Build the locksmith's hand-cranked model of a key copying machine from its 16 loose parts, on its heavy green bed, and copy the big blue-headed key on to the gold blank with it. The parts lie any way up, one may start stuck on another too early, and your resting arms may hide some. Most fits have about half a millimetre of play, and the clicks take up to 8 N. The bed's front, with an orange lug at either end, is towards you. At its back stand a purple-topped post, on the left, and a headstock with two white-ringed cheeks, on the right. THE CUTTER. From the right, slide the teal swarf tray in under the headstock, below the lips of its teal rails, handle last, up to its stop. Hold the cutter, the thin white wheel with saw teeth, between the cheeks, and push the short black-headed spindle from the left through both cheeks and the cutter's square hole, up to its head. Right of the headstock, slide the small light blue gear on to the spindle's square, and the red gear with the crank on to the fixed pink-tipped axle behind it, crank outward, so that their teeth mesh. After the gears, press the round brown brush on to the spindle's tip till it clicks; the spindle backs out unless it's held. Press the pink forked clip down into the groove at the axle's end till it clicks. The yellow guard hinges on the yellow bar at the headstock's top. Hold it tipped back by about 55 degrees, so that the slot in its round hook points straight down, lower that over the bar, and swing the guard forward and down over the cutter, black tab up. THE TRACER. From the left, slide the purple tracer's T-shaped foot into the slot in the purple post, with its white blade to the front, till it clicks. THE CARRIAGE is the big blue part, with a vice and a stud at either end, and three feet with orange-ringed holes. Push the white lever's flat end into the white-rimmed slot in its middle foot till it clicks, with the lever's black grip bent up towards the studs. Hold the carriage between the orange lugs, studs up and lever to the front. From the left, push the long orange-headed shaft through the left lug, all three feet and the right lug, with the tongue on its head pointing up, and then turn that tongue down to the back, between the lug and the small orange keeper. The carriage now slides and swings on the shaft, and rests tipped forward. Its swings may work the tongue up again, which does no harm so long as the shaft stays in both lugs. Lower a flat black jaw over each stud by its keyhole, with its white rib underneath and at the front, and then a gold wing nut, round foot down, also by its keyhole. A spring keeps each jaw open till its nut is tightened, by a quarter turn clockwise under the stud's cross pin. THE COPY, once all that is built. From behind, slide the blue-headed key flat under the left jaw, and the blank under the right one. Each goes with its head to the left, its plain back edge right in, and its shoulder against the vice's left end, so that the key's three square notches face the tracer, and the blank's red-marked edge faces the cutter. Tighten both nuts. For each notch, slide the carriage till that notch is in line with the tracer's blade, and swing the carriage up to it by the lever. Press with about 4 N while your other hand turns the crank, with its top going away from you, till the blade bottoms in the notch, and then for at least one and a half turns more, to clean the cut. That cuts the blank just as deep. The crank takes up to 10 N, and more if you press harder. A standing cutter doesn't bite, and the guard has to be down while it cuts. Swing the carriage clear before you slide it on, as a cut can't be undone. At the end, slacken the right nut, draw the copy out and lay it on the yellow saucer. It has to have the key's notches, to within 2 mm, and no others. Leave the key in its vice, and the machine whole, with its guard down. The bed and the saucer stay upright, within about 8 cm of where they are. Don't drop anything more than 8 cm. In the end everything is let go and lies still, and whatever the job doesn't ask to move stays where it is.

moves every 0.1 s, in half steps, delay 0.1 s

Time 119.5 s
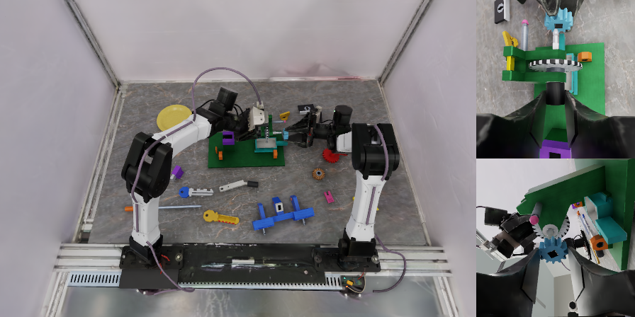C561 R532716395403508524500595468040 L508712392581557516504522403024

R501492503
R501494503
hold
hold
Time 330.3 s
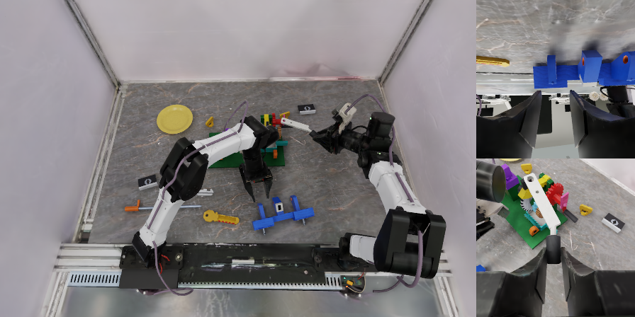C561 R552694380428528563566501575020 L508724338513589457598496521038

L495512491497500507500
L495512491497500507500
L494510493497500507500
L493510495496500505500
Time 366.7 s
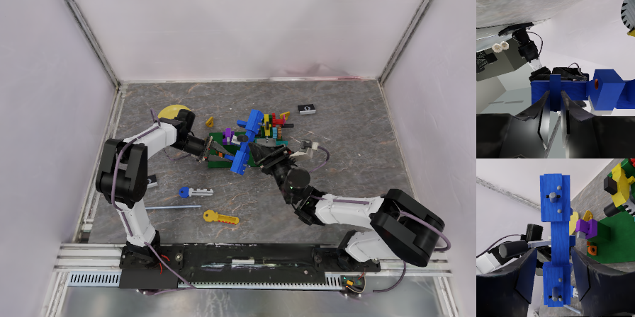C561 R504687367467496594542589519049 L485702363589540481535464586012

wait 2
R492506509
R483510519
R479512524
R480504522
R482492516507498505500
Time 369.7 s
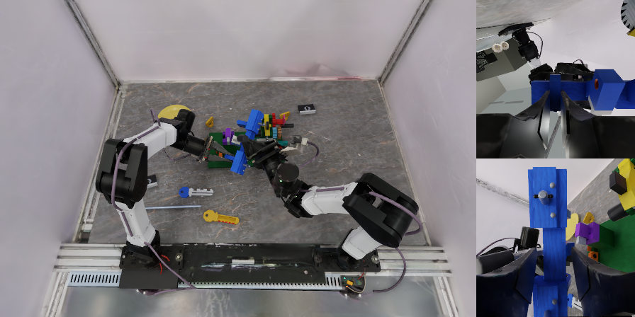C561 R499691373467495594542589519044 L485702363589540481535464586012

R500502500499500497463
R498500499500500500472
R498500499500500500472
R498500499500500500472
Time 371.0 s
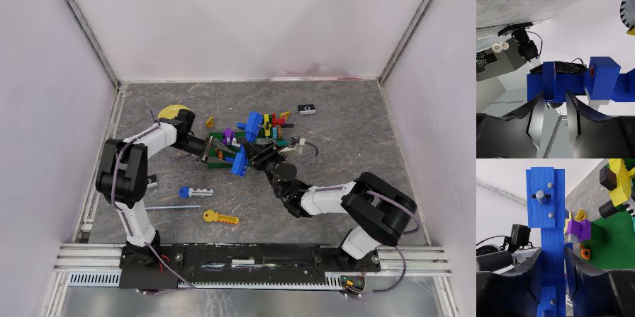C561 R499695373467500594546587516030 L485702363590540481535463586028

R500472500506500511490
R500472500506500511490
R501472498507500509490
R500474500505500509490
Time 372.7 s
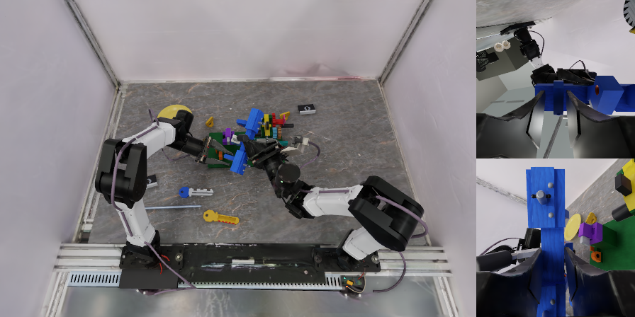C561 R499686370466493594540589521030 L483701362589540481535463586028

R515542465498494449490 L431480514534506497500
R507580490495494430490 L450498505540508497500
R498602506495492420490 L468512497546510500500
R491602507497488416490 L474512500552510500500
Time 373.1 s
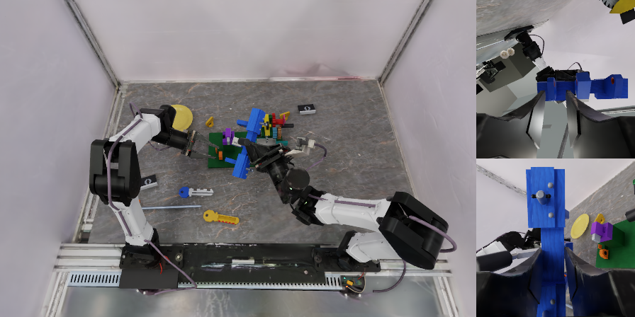C561 R500680364463491593547584526030 L473696366591540487534448579028

R490584509501484420490 L471512501556508502500
R490570513504482424490 L469514506559506503500
R493568512503480425490 L470518509560506506500
R495570511503478425490 L472522510560506506500
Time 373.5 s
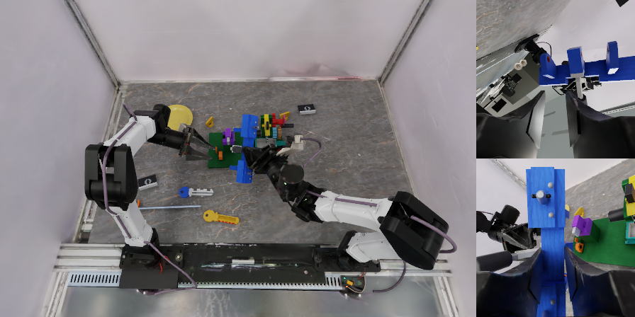C561 R498686365456501590567567532030 L470695365591541493535431563028

R496574509503478425490 L470524513561506509500
R499574508503476425490 L470526515563506511500
R499574506505474426490 L468524519562506513500
R503572508505474426490 L468524519564506514500
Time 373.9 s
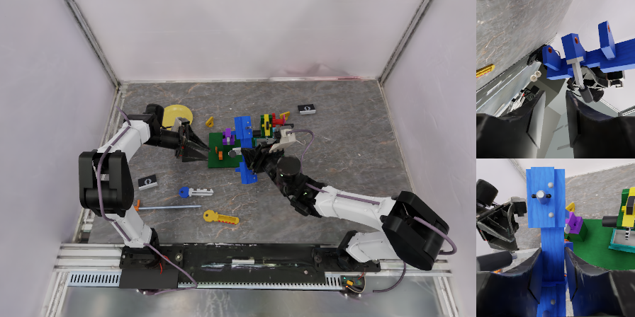C561 R497689366449509586578546542030 L466695365591541502537417542028

R506574507505472426490 L467524521564506514500
R507574505505470426490 L467526521563504516500
R509572504504468428490 L466524525563504516500
R510570502506468431490 L465524526562504518500
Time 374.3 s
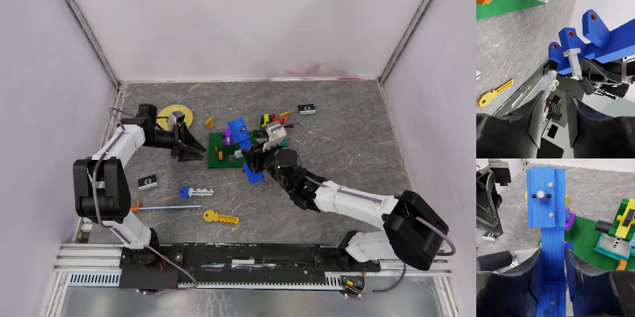C561 R497692367443518580582523553030 L463696366590542510540410517028

R513568501506466431490 L464522528562504518500
R513566501507464433490 L464522528561502519500
R515564500507462433490 L464522528562502522500
R516564498506460435490 L465518531562502522500
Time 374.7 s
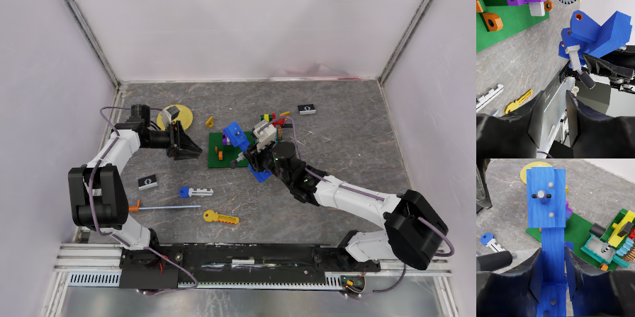C561 R498694368437528573576501565030 L459696368589541519543410492028

R517562496507458438490 L464516535564502523500
R516560494507456438490 L461516536562502524500
R517558492506454440490 L459516535562500524500
R517556490505454441490 L460514537561500526500
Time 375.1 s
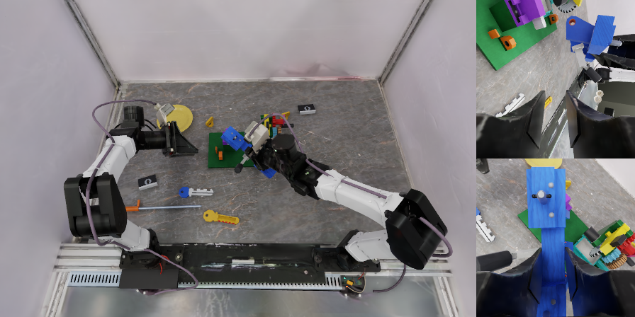C561 R499696368433537564562481576030 L456696369587540528548419467028

R518554488506452444490 L458512537561500526500
R521554485506450446490 L459508539562498528500
R520554483507446449490 L458506538562498528500
R519552480506444450490 L458506538561498530500
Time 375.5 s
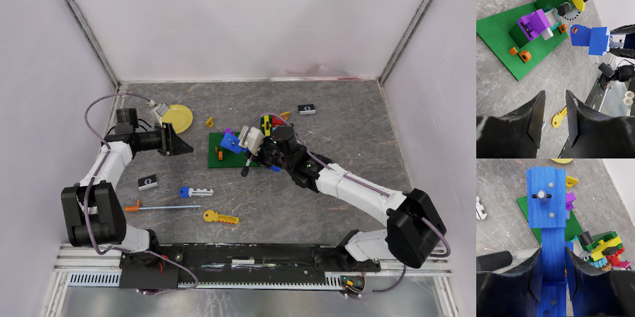C561 R500696368429546554542465584030 L452696371585538537553434447028

R512552481506444455490 L455502540561498530500
R507554483505444457490 L455502540558496531500
R489580491502452464490 L456502538555494530500
R478598495499464471490 L459500535549494527500
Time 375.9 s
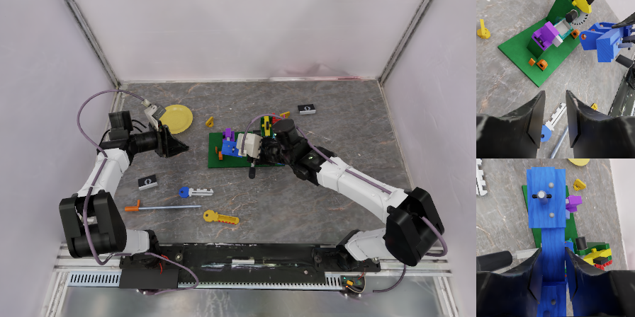C561 R501696367426553542517454587030 L448694373582535546558455432028

R473610497494474478490 L462500534542494524500
R478588495495480485490 L470504531531494520500
R483574499498484490490 L469504528530494521500
R484566496497486492490 L469504526528492521500
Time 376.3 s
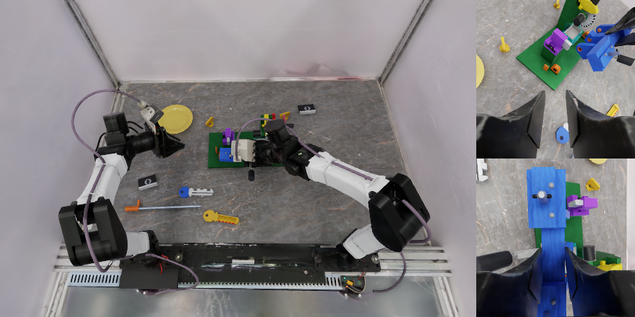C561 R498705370428559536506453588030 L445693375580532551560472425028

R487572495495488491490 L467502527530492521500
R491580492493490491490 L467500527529492519500
R498578490492490488490 L469502526525492517500
R502572490492490488490 L473506523522490516500
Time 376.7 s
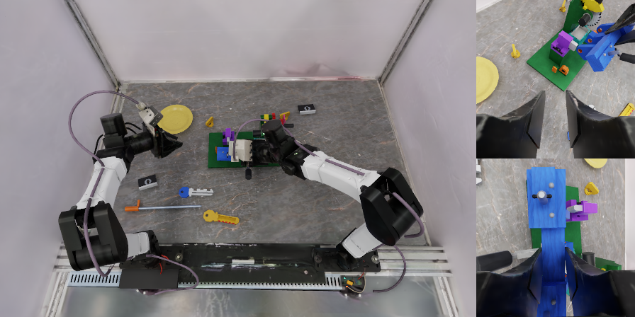C561 R496708372427557536506452587030 L443692376578531555561485422028

R506568492492490488490 L474504521520490515500
R508566492493492491490 L474504521518490514500
R508566492493492491490 L473502523518490514500
R508564491491492490490 L474506521514490513500
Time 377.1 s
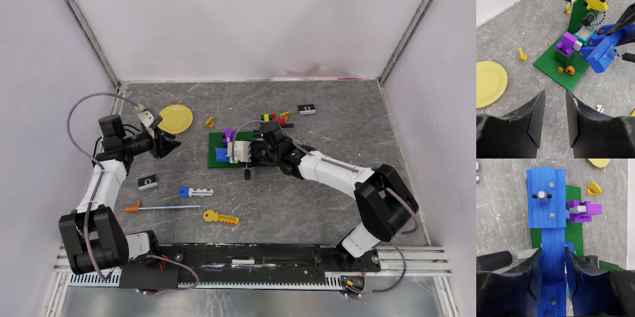C561 R495711373426557536505451587030 L442691376577529557561493421028

R509562489491492490490 L476508520511490511500
R511558485491492490490 L479508519507490509500
R513554486491492490490 L481508520505490509500
R513554484491492490490 L481510518503490508500
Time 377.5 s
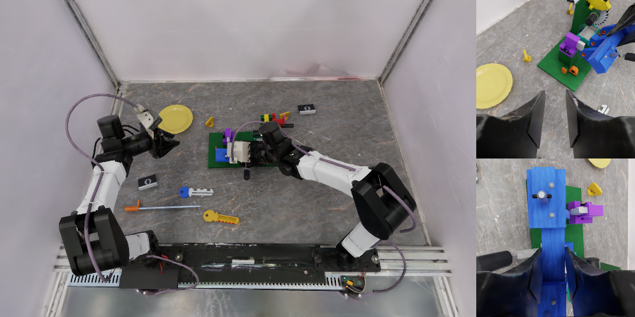C561 R494712373426557536505451587030 L441691377576528558562497421028

R513556484490492487490 L481510518503490508500
R513552484491494490490 L483508515504492506500
R511538489493496491490 L488508512503494503500
R509518493495498496490 L493508506
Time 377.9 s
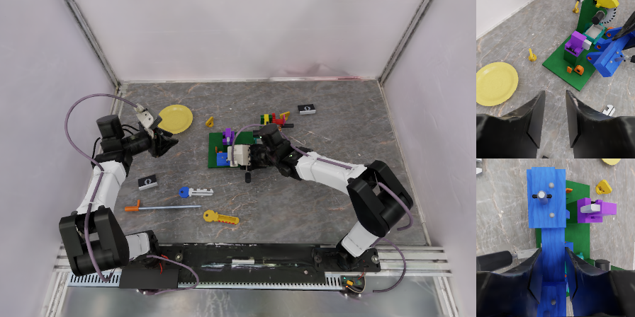C561 R495717372427560532501453588030 L439691378573529561564501423028

R503502497 L498506504
L500506500
L503504499
hold
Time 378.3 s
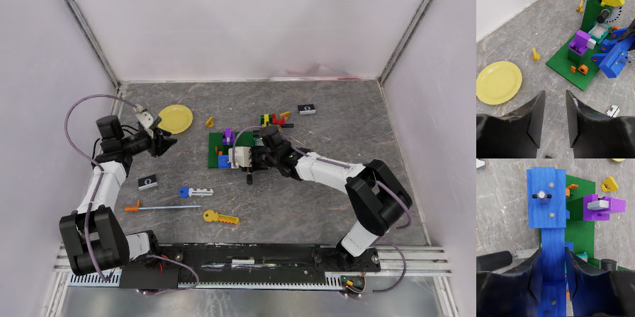C561 R496719371427561531499454589030 L439692379572529563565502424028

hold
hold
hold
R497496501
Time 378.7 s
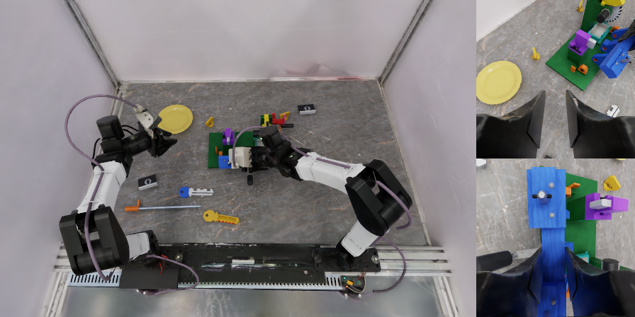C561 R496719371428562531499455589029 L439692379572529563565502424028

R497496501
R497494501
R497502507
R495508511
R495510513
R496514516
R494514519
R494508519
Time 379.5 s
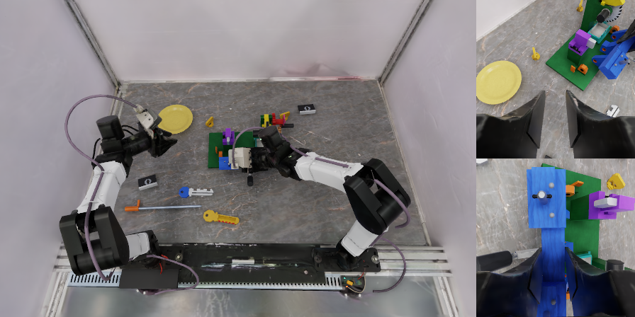C561 R496721371429563530499456590029 L439692379572529563565502424028

R492506523507500505490
R491506522507500505490
R491506522507500505490
R492506518505500504490
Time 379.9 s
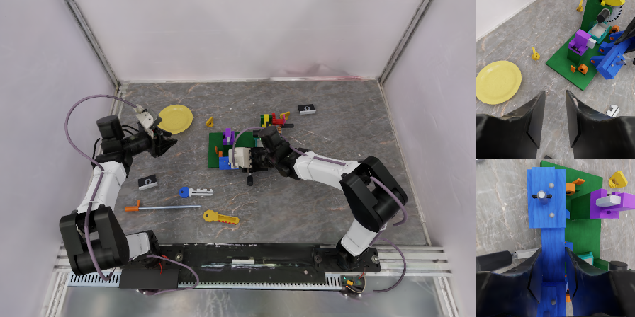C561 R496723372429563530499456590029 L439692379572529563565502424028

R494502515
R495500513
R495500511
R495500511
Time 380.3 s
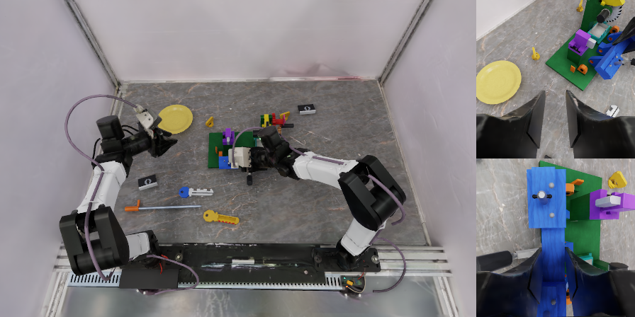C561 R496723373428563530499456590029 L439692379572529563565502424028

R495500511
R499500508
R498500506
hold
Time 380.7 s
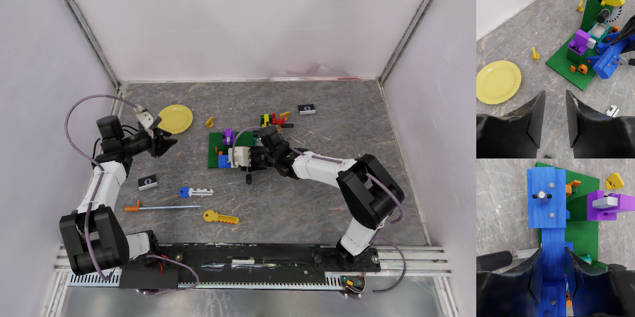C561 R495723374427561531500455589029 L439692379572529563565502424028

hold
hold
hold
L495518487498504510500
L487538475500506522500
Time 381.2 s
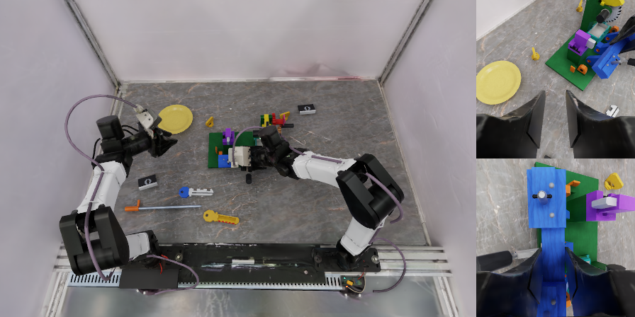C561 R495723374427561531500454589029 L439692379572529562565502424028

L482558455497510533500
L476570444498512540500
L475558452498510536500
L471556444499512539500
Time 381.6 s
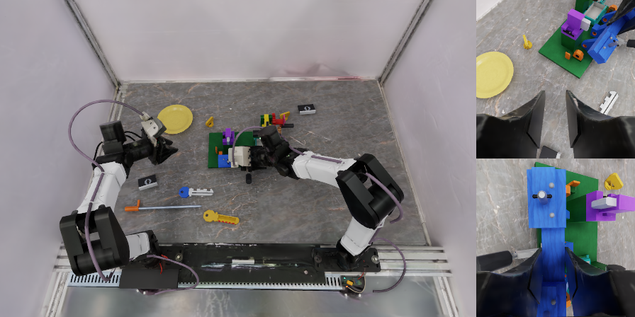C561 R495723374427561531500454589029 L438700373573538557560505420028

L471556440500516541500
L473548445500514537500
L476550433497520538500
L477550425497524538500
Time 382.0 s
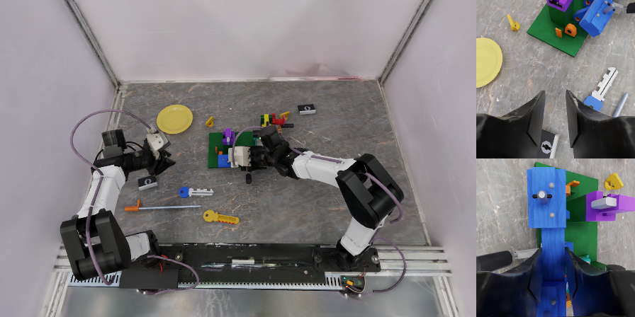C561 R495723374427561531500454589029 L436707366571549551553512416028

L479542437497522533500
L484542426496526531500
L487540418496532531500
L488532430495526526500
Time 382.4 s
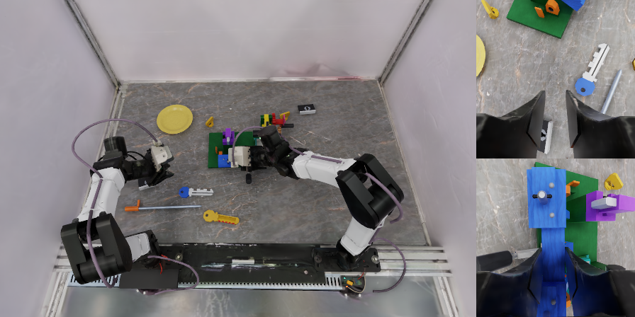C561 R495723374427561531500454589029 L435712357570558542541516410028

L491530418494530525500
L494526413492534523500
L493522423494530519500
L497520420493532517500
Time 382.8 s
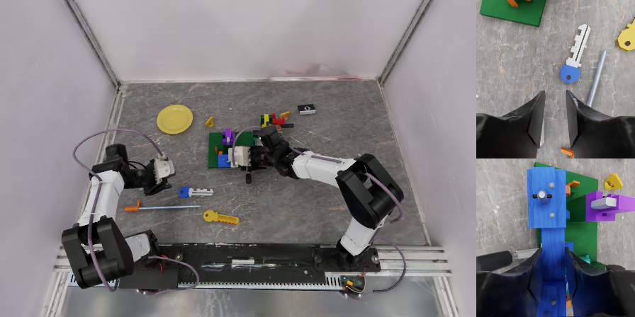C561 R495723374427561531500454589029 L435716348569564532527518406028

L500516424494532515500
L502514425492530514500
L500510439493524512500
L499514447493520510500
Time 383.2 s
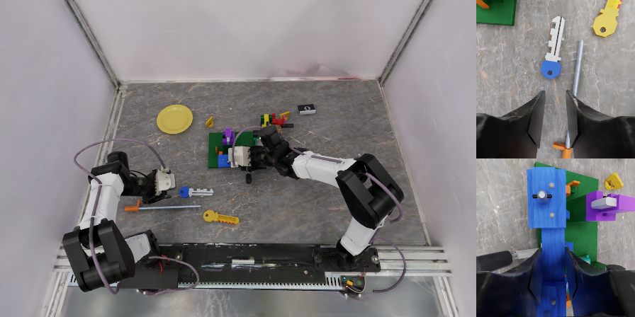C561 R495723374427561531500454589029 L435718340570568522514518403028

L497520455494518508500
L496522457495516507500
L495518465495514507500
L496516474495510507500
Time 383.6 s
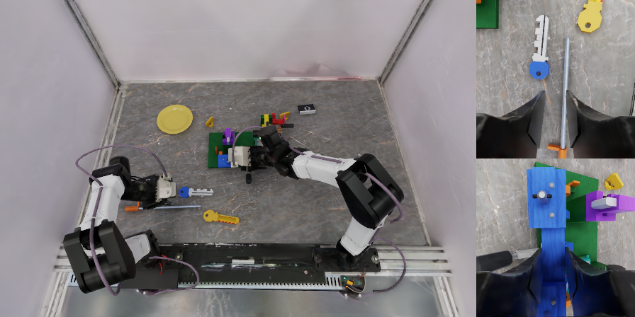C561 R495723374427561531500454589029 L435720335570569517507517402028

L495518481495508507500
L497524481494506504500
L495526487494506504500
L495520491496506505500
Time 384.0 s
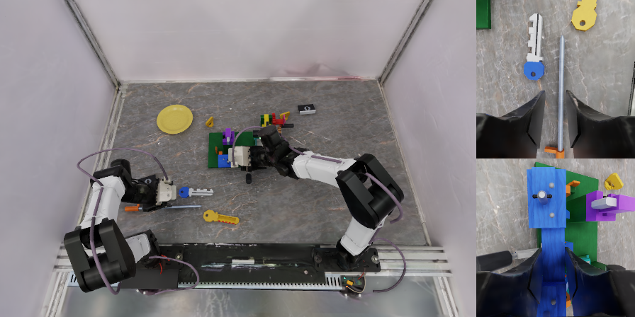C561 R495723374427561531500454589029 L436722334570570515505516401028

L493512495499504506500
L494506493499504506500
L495504491499504506500
L494504489498504506500
